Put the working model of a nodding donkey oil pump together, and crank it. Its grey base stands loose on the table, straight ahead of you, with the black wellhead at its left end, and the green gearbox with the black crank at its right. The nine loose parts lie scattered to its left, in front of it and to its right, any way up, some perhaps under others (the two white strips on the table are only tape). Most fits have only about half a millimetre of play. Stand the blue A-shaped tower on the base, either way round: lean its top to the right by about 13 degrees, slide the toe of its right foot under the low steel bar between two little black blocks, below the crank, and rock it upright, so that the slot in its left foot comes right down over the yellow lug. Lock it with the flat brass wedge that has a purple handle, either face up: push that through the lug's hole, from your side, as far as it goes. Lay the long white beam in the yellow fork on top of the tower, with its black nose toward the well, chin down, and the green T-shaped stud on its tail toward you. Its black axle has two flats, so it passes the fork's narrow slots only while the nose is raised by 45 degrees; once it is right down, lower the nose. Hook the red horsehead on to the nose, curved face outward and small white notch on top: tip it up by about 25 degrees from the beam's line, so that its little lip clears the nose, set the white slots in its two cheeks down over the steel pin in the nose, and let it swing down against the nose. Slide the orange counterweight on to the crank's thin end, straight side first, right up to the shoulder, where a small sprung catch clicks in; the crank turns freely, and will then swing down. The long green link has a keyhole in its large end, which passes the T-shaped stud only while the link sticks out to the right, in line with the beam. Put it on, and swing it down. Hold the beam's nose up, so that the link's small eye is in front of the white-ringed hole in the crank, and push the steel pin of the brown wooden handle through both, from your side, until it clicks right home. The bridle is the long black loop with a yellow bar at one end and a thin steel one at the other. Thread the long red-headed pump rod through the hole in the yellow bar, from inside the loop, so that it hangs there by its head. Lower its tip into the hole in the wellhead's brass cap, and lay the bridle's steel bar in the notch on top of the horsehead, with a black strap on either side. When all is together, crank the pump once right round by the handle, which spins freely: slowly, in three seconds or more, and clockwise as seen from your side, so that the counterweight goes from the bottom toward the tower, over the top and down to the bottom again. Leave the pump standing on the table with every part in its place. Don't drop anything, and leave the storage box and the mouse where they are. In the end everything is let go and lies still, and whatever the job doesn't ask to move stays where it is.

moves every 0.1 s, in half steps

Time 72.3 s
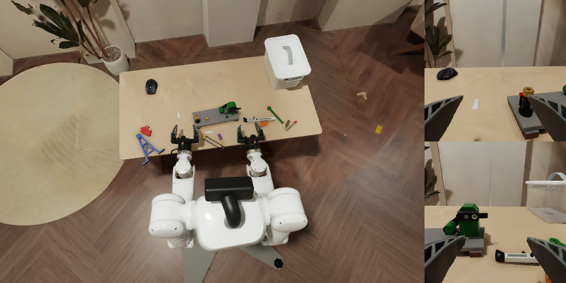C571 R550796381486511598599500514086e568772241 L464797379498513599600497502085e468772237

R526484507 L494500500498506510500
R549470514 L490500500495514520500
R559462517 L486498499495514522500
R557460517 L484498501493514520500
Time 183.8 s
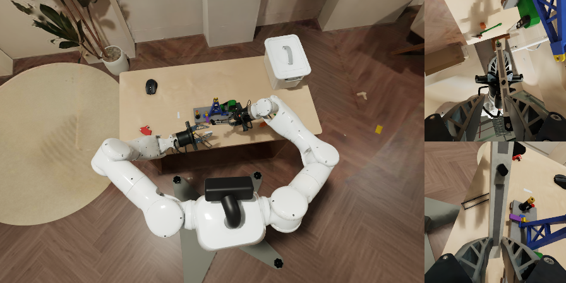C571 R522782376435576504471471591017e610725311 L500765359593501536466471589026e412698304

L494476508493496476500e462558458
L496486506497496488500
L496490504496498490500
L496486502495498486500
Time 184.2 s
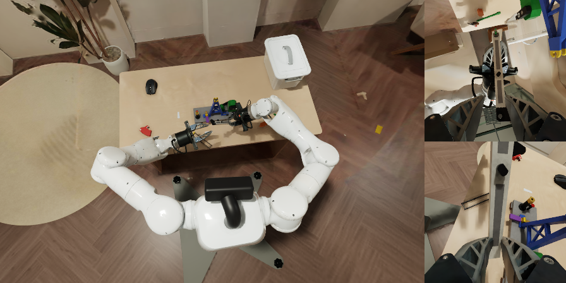C571 R522782376435576504471471591017e610725311 L499762360593493537462477590026e408705299

L494486502495498484500e485536475
L494484502495498484500e483540473
L494486504497498486500
L496492504498498494500
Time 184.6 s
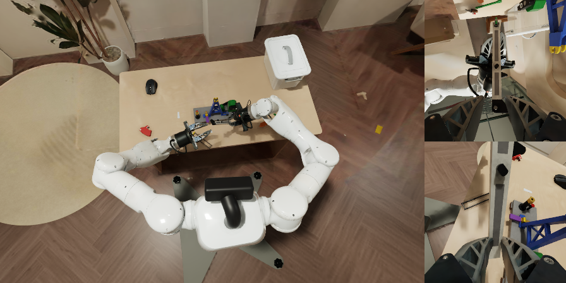C571 R522782376435576504471471591017e610725311 L498759360591484539459485590026e406711296

hold
hold
hold
hold
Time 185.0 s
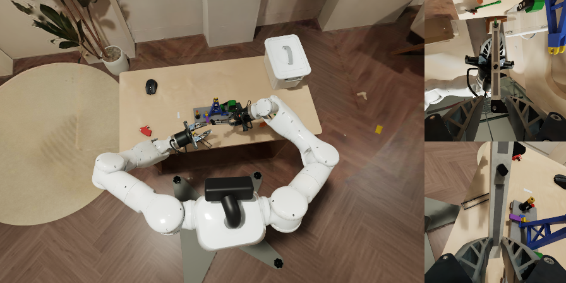C571 R522782376435576504471471591017e610725311 L498759361591484539459485590026e406711296

hold
hold
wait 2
L516496507
L527494513
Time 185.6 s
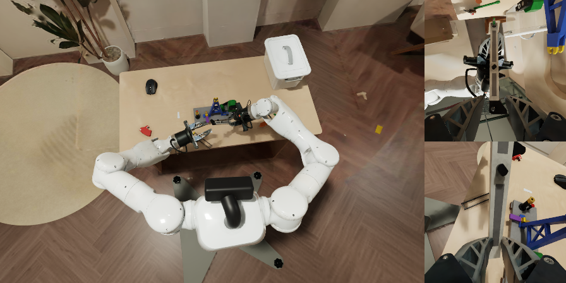C571 R522782376435576504471471591017e610725311 L498759362590485540458485590026e406711296

L533492512
L528494509e500528494
L522494507502500498500e497534486
L510496506
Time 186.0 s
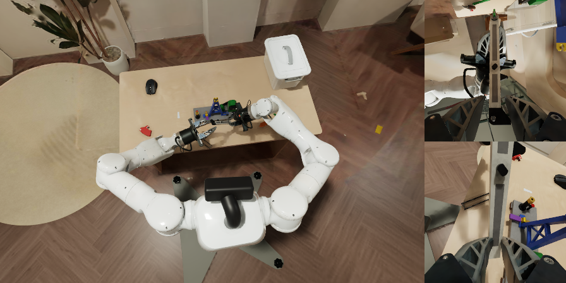C571 R522782376435576504471471591017e610725311 L504757364591484539459485590026e407715296

L510500504
L514500507
L516500507e500522492
L516500507e499526488
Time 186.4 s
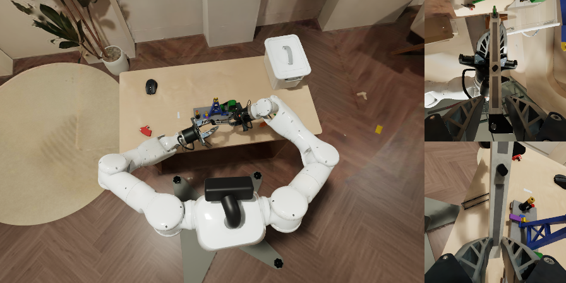C571 R522782376435576504471471591017e610725311 L507757365591484539459484590026e407717296

L506500504
hold
hold
L500502500498500500474
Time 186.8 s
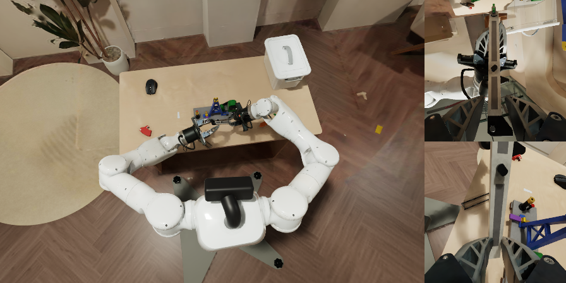C571 R522782376435576504471471591017e610725311 L508757365590483539458485590026e407719295

L500502500498500500474
L500502500500500500485
L500502500500500500485
L500500500500500500485
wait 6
R500500500500500500514
R500500500500500500511
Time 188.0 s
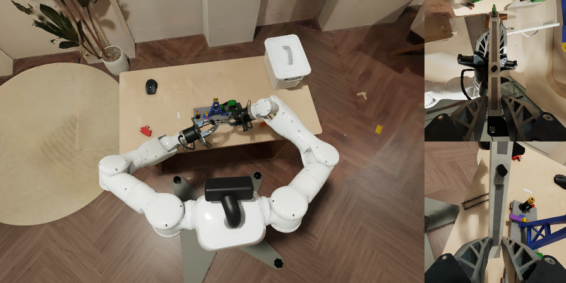C571 R522782376435576504471471591018e610725310 L508757365590483539458485590016e407719295

R500500500500500500509
hold
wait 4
R516482499
R532462498
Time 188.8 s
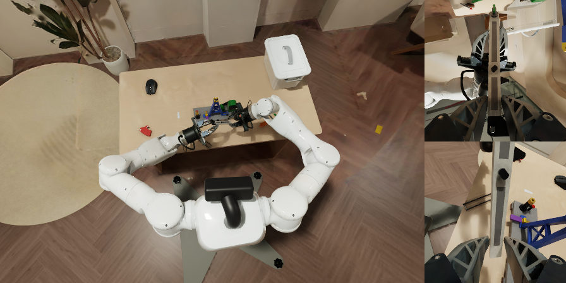C571 R522781375435576503470471591027e610725310 L508757365590483539458485590016e407719295

R544450502
R542452500
R526472501
R510490502
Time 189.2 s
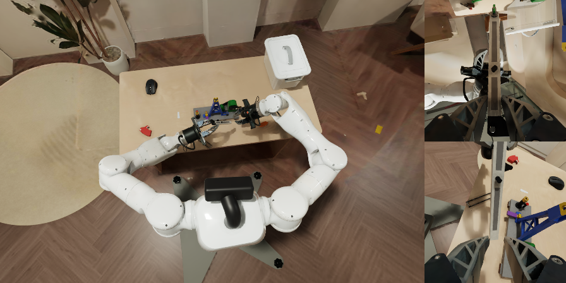C571 R529772375435576504471470591027e615721308 L508757365590483539458485590016e407719295

hold
hold
L497496514488490495490
L495492530476480489490
L497486530473478487490
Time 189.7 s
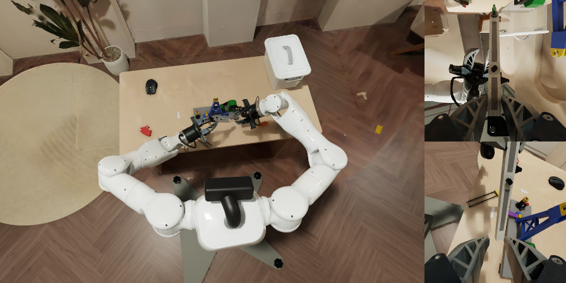C571 R529772375435576504471470591027e615721308 L507756369587484547451494587016e407719295

L497486530473478487490
L497486530473478489490e491510482
L497486530473478489490e493510484
L495484528473478485490
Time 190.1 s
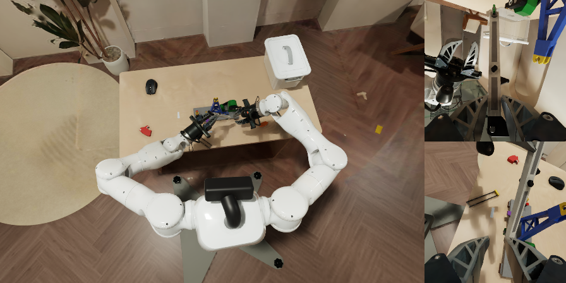C571 R530772375435576504471470591027e615721307 L505754377574489566436519575016e405719292

L497486528475478487490
L499488528474478489490
L499484528473478487490
L501482528475478487490
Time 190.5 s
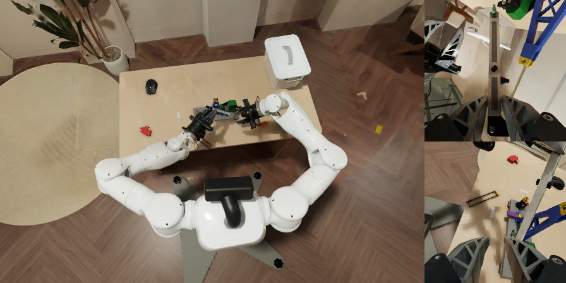C571 R530772375435576504471470591027e615721307 L503752384560498580427539556016e406719292

L503482528475480487490
L503482530475480487490
L503480530475478487490
L503480528475480487490
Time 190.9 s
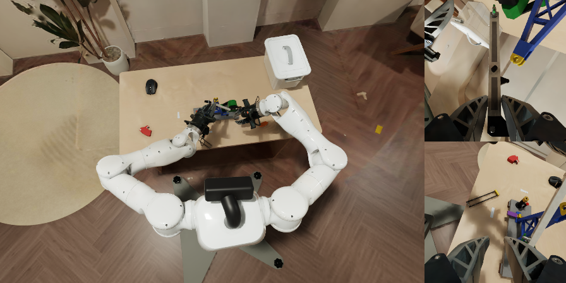C571 R530772375435576504471470591027e615721307 L502750390546510588424555534016e408718296

L505478528475480487490
L500478532476478489490
L505478530476480489490
L500482532475480487490e523504527
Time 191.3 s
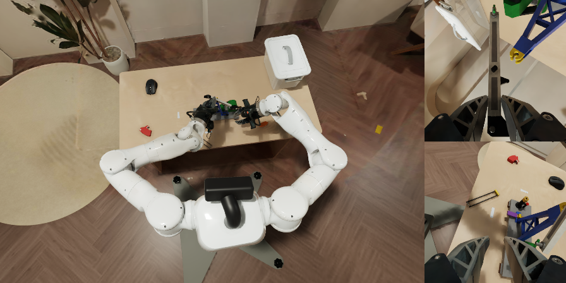C571 R530772375435576504471470591027e615721307 L501748396533525591425566509016e411717301

L498482532477480487490e525506527
L499488522486486491490
L501500514494494498490
L497510512496496498490
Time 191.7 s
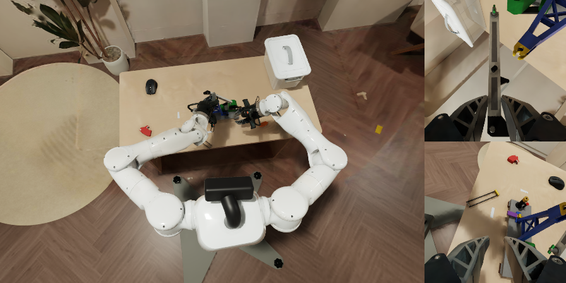C571 R530772375435576504471470591027e615721307 L501747400526532591428570496016e414718304

L495512512
L498512510496498498490
L498514508496496500490
L500512508496496500490
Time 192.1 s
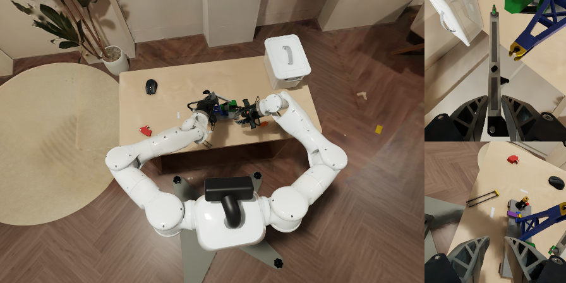C571 R530772375435576504471470591027e615721307 L500749402525534591429570493016e415719305

L498514508
L498508506
L500504502
hold
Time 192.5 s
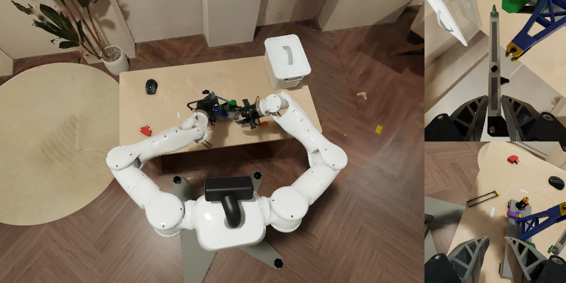C571 R530772375435576504471470591027e615721307 L499751403524535591429570492016e416719305

hold
R496498508498512508518
R489494516493524516518
R489496518493528520522
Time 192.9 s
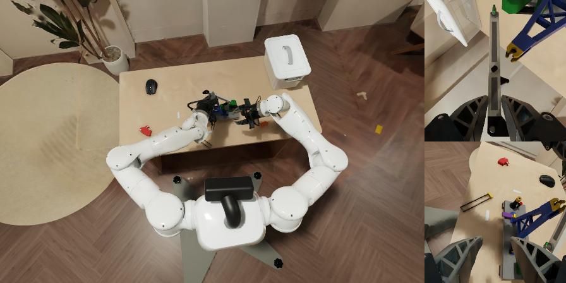C571 R529772377432573508480471594044e616722306 L499751403524535590429570492016e416719305

R487494519493528520514
R489494518493530520516
R487492519493530520510
R489496518493528520510
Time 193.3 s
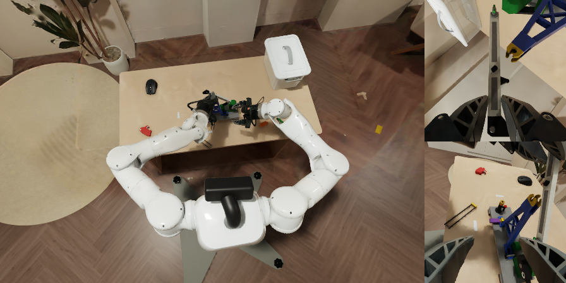C571 R526770382425563520505475597065e617725302 L499751403524535590429570492016e416719305

R487494517493528522506
R489494518493528522509
R489494518493528520506
R489496518493528520509
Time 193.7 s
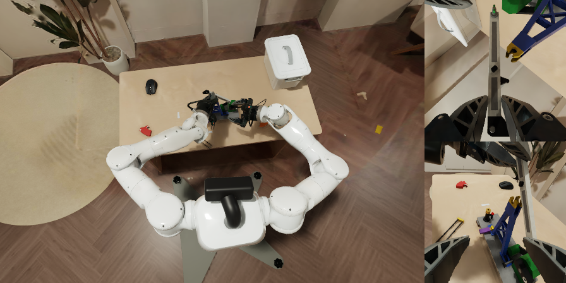C571 R523768386422551536532483593077e618729299 L499751403524535591429570492016e416719305

R487494517493528520507
R487496515493526518508
R487494511493522516505
R488496509495518514500e493528488
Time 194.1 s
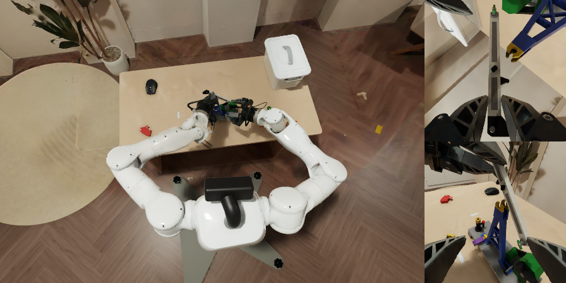C571 R522767390424544548550492586085e618733296 L499751403524535591429570492016e416719305

R490494510495516514500e490528490
R490494510495518514500
R489494512495518514500
R490496506498510510500
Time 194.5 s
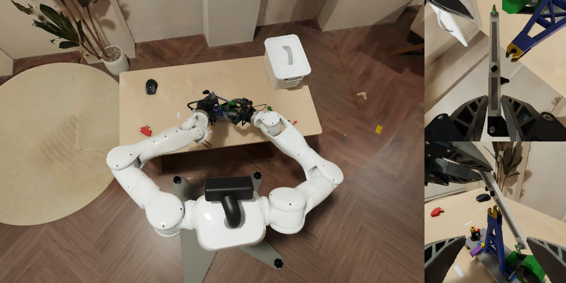C571 R520767392426539555560500580085e617737294 L499751403524535591429570492016e416719305

R494498502
hold
hold
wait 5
L500506500498500498490
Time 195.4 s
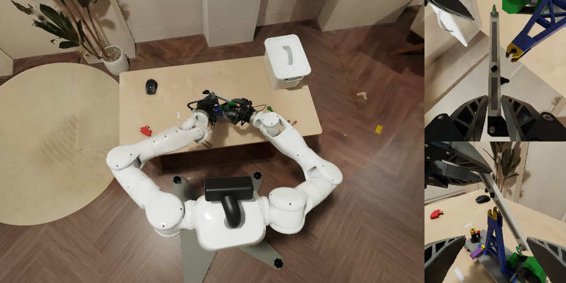C571 R520766392426538556561501579085e616738294 L499751403524535591429570492016e416719305

L500512500
L498516500
L498516500
L498510500
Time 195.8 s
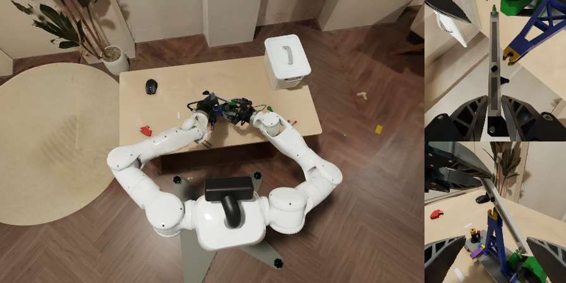C571 R520766392426538556561501579085e616738294 L499753403525535590430571491016e416720305

L498506500
L498508500
L500514500
L500516498
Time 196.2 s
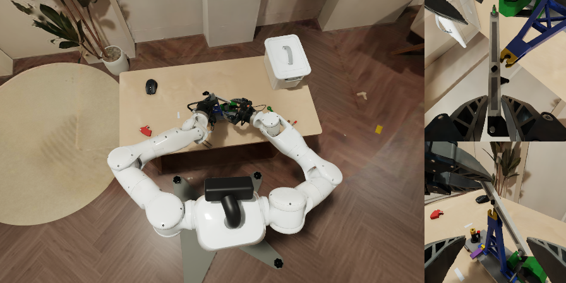C571 R520766392426538556561501579085e616738294 L499755404525535590430571491016e416721305

L500516498
L498516500
L498514500
L498514498
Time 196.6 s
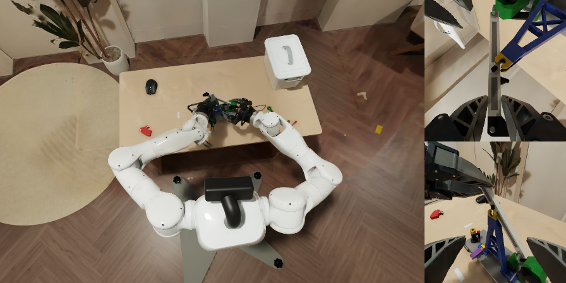C571 R520766392426538556561501579085e616738294 L499757403525535590430571491016e416722305

L500516498
L500514500
L500514500
L500518498
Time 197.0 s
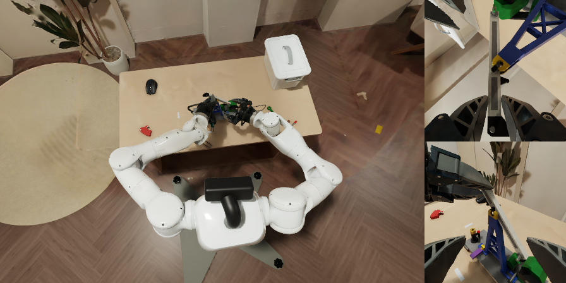C571 R520766392426538556561501579085e616738294 L499758404524534591430571492016e417722305

L500520496
L500500500500500500490
L500500500
hold
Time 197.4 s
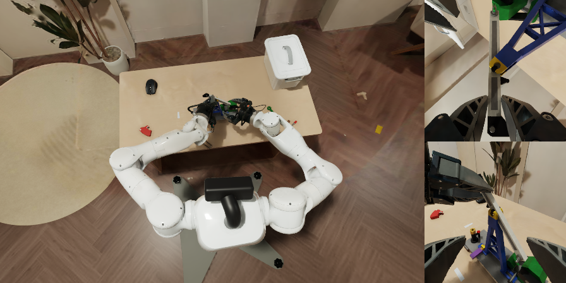C571 R520766392426538556561501579085e616738294 L499760404524534591430571492016e417723305

hold
hold
hold
L500504498496498502490
L500504498494496502490
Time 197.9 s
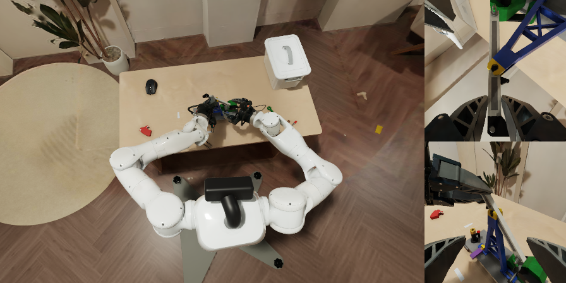C571 R520766392426538556561501579085e616738294 L499760404523536590430571490016e417723305

L500504500
L500504500
L500504500
L500504500
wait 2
L496506498503500486490
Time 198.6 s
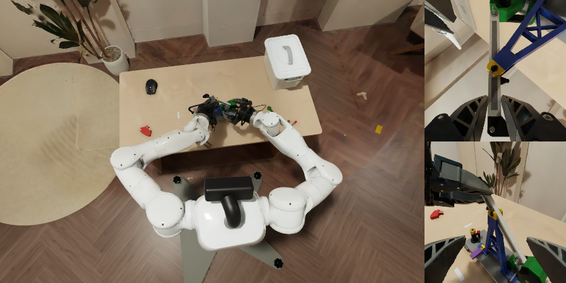C571 R520766392426538556561501579085e616738294 L499761404523535591431572490016e417724305

L492510498505500474490
L492512498505500470490
L492512498503500470490
L492514498504500468490
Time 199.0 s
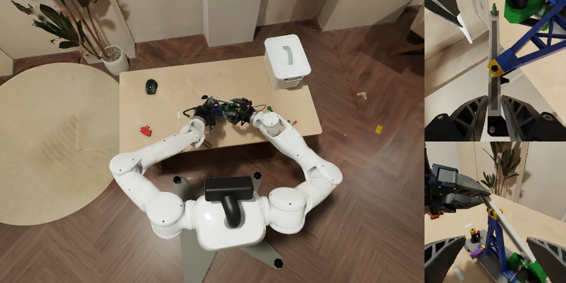C571 R520766392426538556561501579085e616738294 L498762404530526592448585493016e415729300

L492514498504500468490
L494516498502500468490
L494514498501500470490
L494514498503500470490
